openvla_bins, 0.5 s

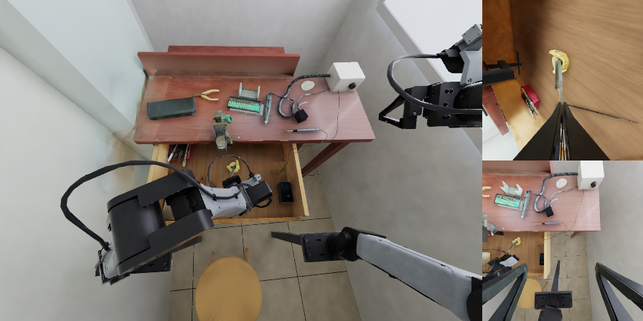R 347 -95 329, -2 -11 99, 100 -3 2, 98. L -40 88 664, -23 -28 93, 34 88 34, 4. Camera 574, 3 -39 -92

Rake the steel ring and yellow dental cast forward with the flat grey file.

128 128 128 128 128 128 255 128 128 128 129 128 128 0
